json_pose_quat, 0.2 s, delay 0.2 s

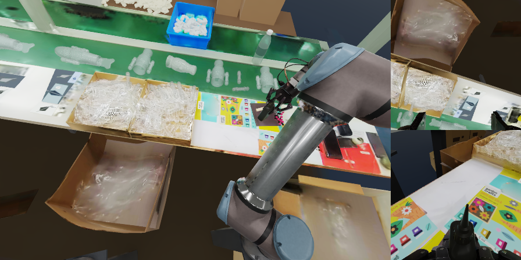R 504 -525 72, -27 66 -71, 93 38 0, 31. L 373 365 430, 49 -1 -87, 0 100 -1, 87. Camera 73 -3 757, 47 -18 -86, -21 -97 9
{"right": {"position": [0.504, -0.525, 0.072], "rotation": [0.317, -0.515, -0.767, -0.214], "gripper": 0.031}, "left": {"position": [0.373, 0.365, 0.430], "rotation": [0.251, -0.001, 0.968, -0.006], "gripper": 0.087}}

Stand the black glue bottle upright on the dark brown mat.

{"right": {"position": [0.503, -0.524, 0.083], "rotation": [0.316, -0.518, -0.765, -0.215], "gripper": 0.058}, "left": {"gripper": 0.088}}
